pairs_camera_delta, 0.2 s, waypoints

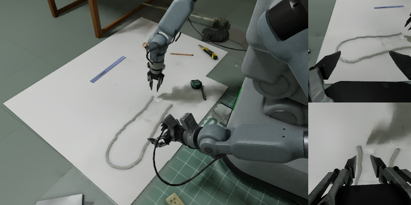R 3 -74 1386, -6 74 67, 92 31 -26, 34. L 8 119 1008, -61 0 79, 65 -56 51, 101. Camera 1064, 0 -66 -75

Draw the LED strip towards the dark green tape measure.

R: position x=-6 y=+4 z=+3 rotation rx=-1.5 ry=-2.0 rz=-0.8 grip=-1
